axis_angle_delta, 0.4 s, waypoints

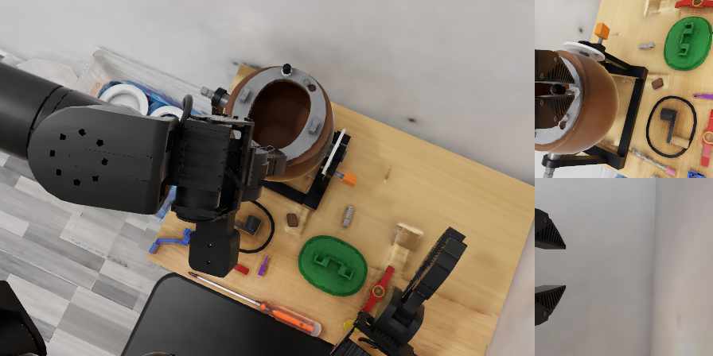R 383 -225 200, 86 -11 50, 47 -17 -86, 44. L 375 72 235, 44 -13 -89, -14 97 -21, 13. Camera 211 -4 884, 21 9 -97, 42 -91 0

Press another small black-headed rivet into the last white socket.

right gripper: 4.4
left position: 0.1 -0.1 -0.4; rotation: 0.96 0.10 -0.26 2.2; gripper: 0.0
